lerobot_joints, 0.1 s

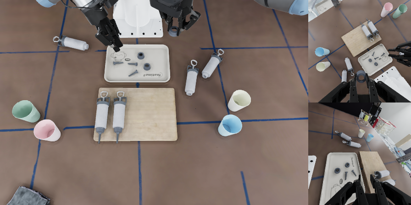R joints 12 -75 117 -55 74 -1, 331 -74 184, 45 47 -76, 89 -28 35, 36. L joints -37 -136 -121 -53 -115 -28, 379 127 317, 0 0 -100, -58 -81 0, 32. Camera 861 11 809, -41 6 -91, 6 100 4
{"right_j1.pos": 12.1, "right_j2.pos": -74.9, "right_j3.pos": 117.4, "right_j4.pos": -54.9, "right_j5.pos": 74.0, "right_j6.pos": -0.5, "right_grip.pos": 41, "left_j1.pos": -36.9, "left_j2.pos": -136.1, "left_j3.pos": -121.5, "left_j4.pos": -52.9, "left_j5.pos": -114.5, "left_j6.pos": -28.0, "left_grip.pos": 37}

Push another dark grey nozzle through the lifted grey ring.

{"right_j1.pos": 15.6, "right_j2.pos": -64.4, "right_j3.pos": 117.8, "right_j4.pos": -91.2, "right_j5.pos": 88.8, "right_j6.pos": -14.0, "right_grip.pos": 41, "left_j1.pos": -37.8, "left_j2.pos": -133.4, "left_j3.pos": -123.1, "left_j4.pos": -53.8, "left_j5.pos": -115.0, "left_j6.pos": -27.4, "left_grip.pos": 0}
